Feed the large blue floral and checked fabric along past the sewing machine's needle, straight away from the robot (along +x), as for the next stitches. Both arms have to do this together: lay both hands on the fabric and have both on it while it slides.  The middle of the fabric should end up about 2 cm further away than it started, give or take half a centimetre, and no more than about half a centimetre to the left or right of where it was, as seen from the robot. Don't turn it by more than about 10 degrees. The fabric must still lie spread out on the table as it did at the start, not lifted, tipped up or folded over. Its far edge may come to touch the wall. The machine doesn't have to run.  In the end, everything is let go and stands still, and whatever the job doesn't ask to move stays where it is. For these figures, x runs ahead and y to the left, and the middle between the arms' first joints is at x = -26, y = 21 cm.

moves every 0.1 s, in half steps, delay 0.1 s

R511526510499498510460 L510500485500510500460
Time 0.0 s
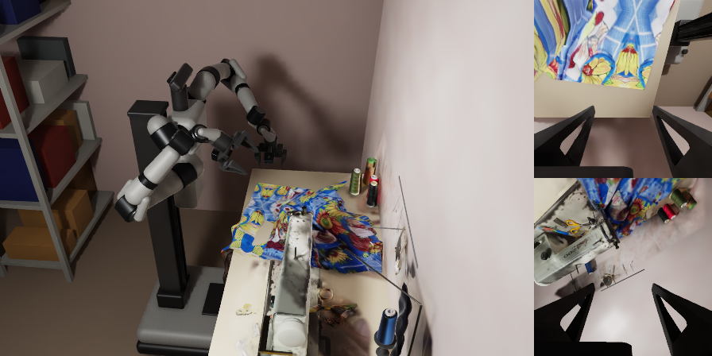C534 R486707575579562494539458582089e388735552 L501783685500600501400500508089e453695744

R521556520501494518460 L520504474500520500460
R518550519500496516460 L517502478500518500460
R518548519500496516460e522502489 L514504480500516500460
R523556523500496519460e528496484 L520504474500520500460e524490478
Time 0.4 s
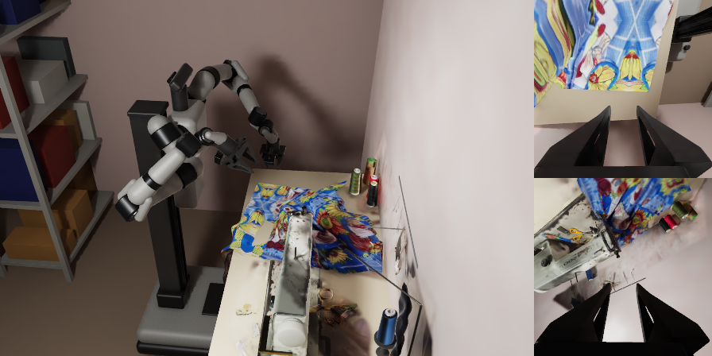C534 R488715578573568496540461583032e389733551 L504782681500600501402500518032e456695742

R527566526498494520475 L525504464500526500476e531490474
R518540519498496513495 L521498473500518500500
R519550521500496516500 L520496474502518499500
R525560527501494521500 L522500475502522499500
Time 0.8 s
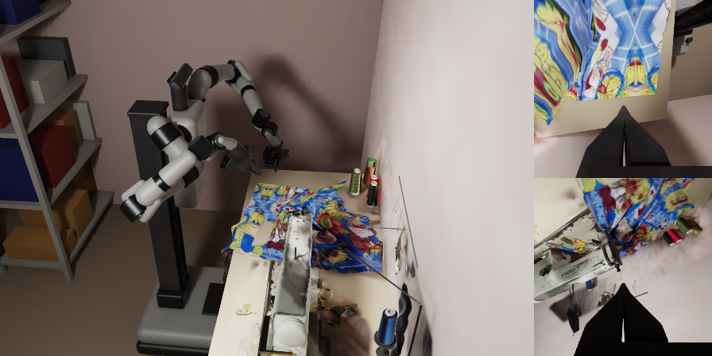C534 R493725581565576497542468585000e394731547 L507783676500600500405500532000e460695739

R528572535501492525500 L528500465500526500500
R518548526500494516500 L519502477500518500500
R519548524500494516500 L522500478501518497500
R524560528502494520500 L523500472500522500500
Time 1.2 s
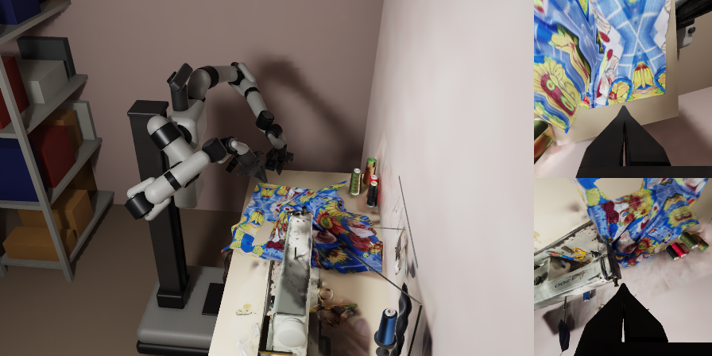C534 R497735586555584498543474587000e400725544 L511782670500600500411500545000e464696736

R528570535502492522500 L528498465500526500500
R522546522501496513500 L521498476502518499500
R521546520500496516500 L519500477502518499500
R523558523502496520500 L523502472500522500500
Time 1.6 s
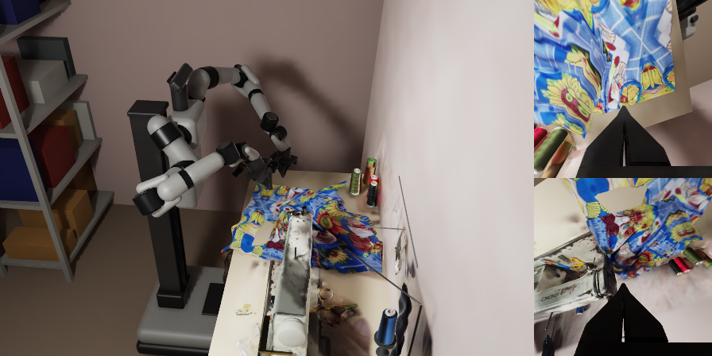C534 R501746591544590499542480589000e408719541 L514782664500600501418500558000e468697733

R527570530500494523500 L529500467499524498500
R518550522500496516500 L519502477500516500500
R518548519499496514500 L516504476500518500500
R522560522501496518500 L523504472502522499500
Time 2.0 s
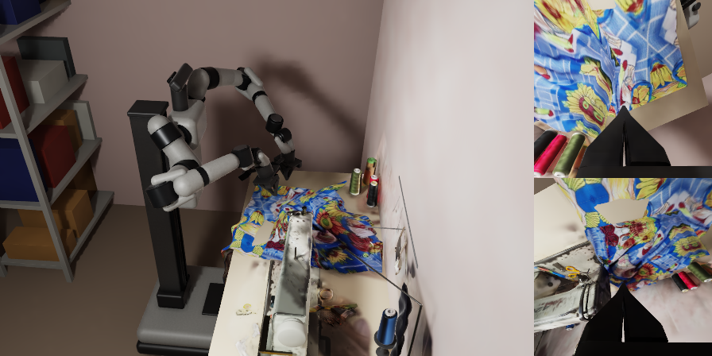C534 R505756595533594499541487590000e420712540 L519782659500600500427500569000e472699729

R525574527500494523500 L528506465500526500500
R516552523500496516500e563452509 L517506474501518502500
R516552519500496516500e565448515 L517510478501516502500
R522550522499494514500 L518512475500522500500
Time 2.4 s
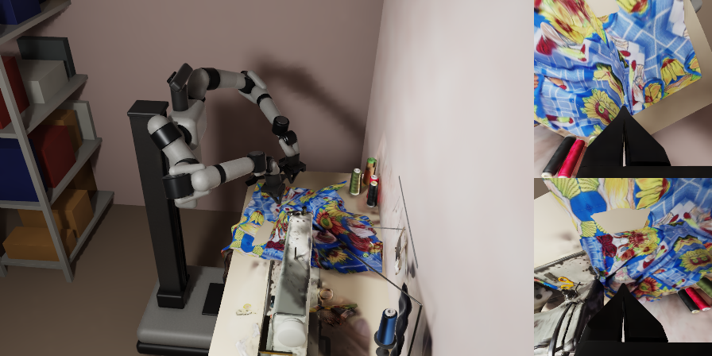C534 R508768599519598500540492591000e432705542 L523782653500600500438500578000e476701725

R526554520498494515500 L522512471500522500500
R515554517500496516500 L515510475500518500500
R504550514502496515500e559462532 L512512481500514500500
R503542512501498513500e552458532 L509512488500512500500
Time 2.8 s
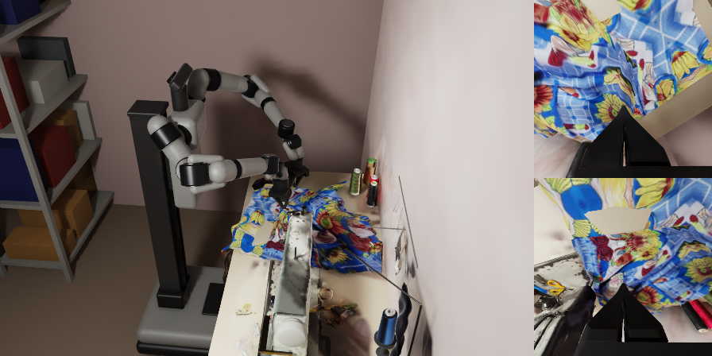C534 R513777602510599500537496593000e444698546 L526783647501600500449501586000e479704721

R508524509498498508500 L509512492501510502500
R513514511500498504500 L508510493501508502500
R508518505e528476523 L508508493
R501520506503500505500e527472526 L504510495502504499500
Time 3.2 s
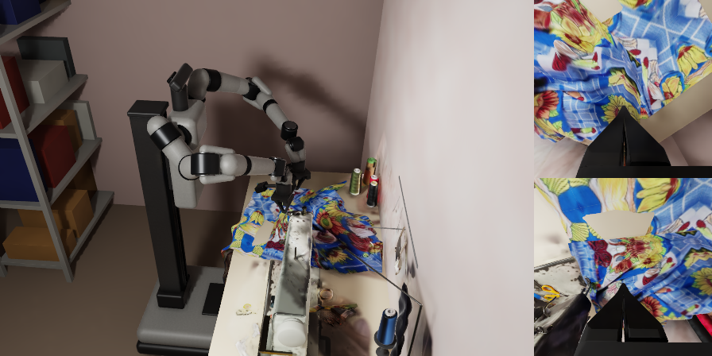C534 R514782603504600499536499593000e451693551 L528784645500600500454501589000e480705719

R502516503 L503508498502506499500
R504510507502500503500 L504508500
R507510503 L504508500501504502500
R505514504502500503500e519486521 L505508497
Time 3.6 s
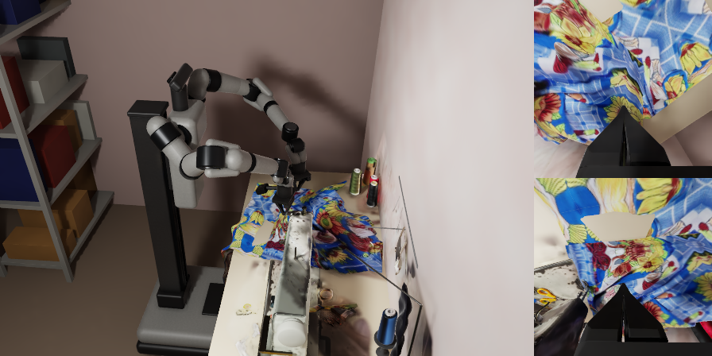C534 R514785604502600499535501594000e455690555 L528785644501600500457500590000e481706717

R500514504e519484521 L504506500500504500500
R500508500 L501506502
R504500502 L502504503
L502504503
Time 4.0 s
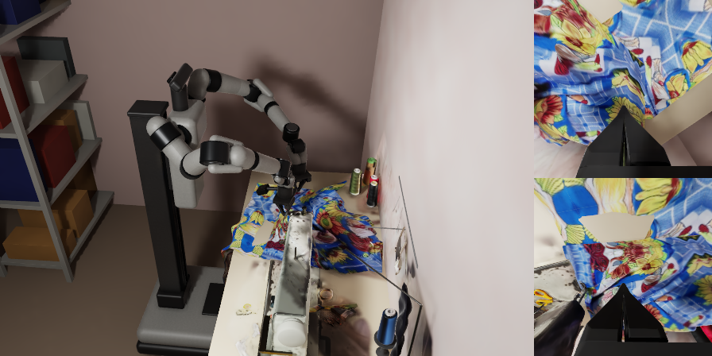C534 R514786605500600499534501594000e457688557 L529786643500600500459500591000e481707717

L502504503
L502504503
L502504503
L501504502
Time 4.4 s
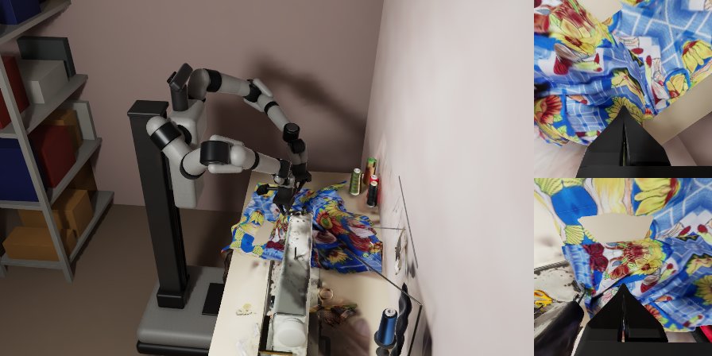C534 R514786605500600500534500594000e458688557 L529786644500600500459500591000e481707717

hold
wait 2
R510524497 L506522499
R518548494 L514544496
R511558496 L509550495
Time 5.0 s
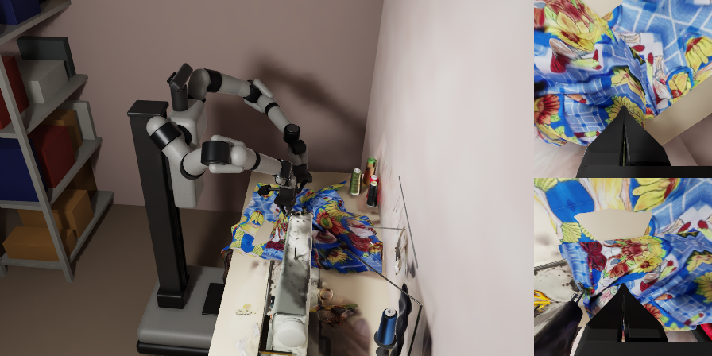C534 R516788605501600500536499593000e459689558 L530788644501600500459500591000e482708716

R499556498 L499544491
R500540500 L499530491
R499530498 L500524496
R500518500e511500510 L496514498
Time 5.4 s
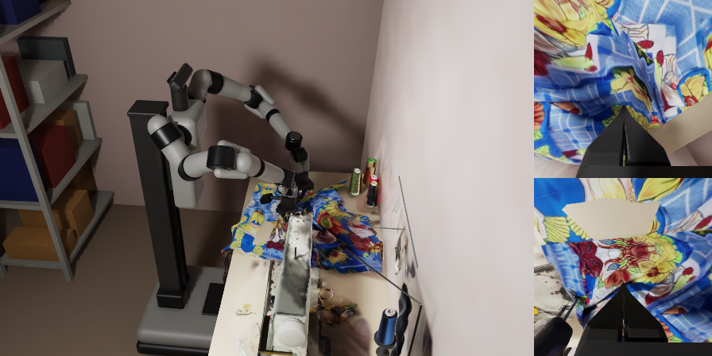C534 R517797604500600500535500594000e462694560 L532796644501600500459501591000e483713714

R499512498e509494511 L496510498
R502506499 L501510497
R506504499 L503510498
R512504497 L509508499
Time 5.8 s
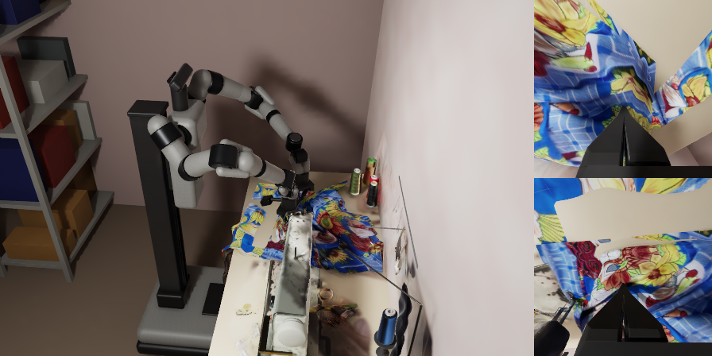C534 R518798604501600500535500594000e464694561 L533797643501600500459501591000e483713713

R513504499 L512508500
R512504500 L512508500
R510504501 L510508501
R507504503 L507508503
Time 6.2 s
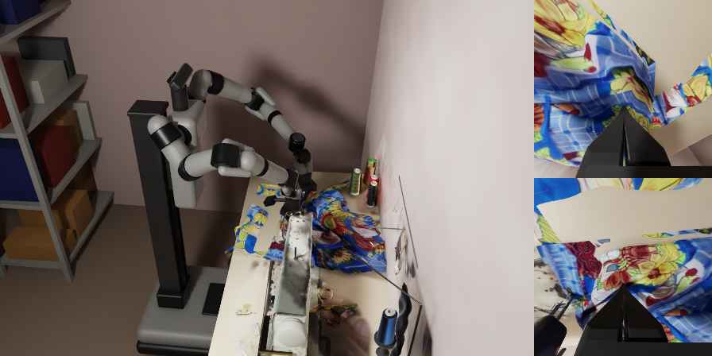C534 R521798603501600500535500593000e465694563 L535797643501600499459501591000e483714711

R504504502 L504506502
R500500504 L500504504
R499498503 L498502504
R498482504 L498486504
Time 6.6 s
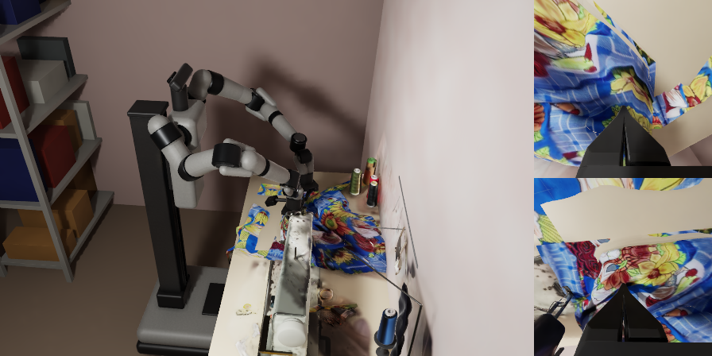C534 R522798603501600500535500594000e466694563 L536797643501600499459501591000e484714711

R498466504 L498470504
R492440502500498500540 L491442505501498502540
R489420497498498501540 L490418506500498500540
R478410494497500499540 L482406513500500500540
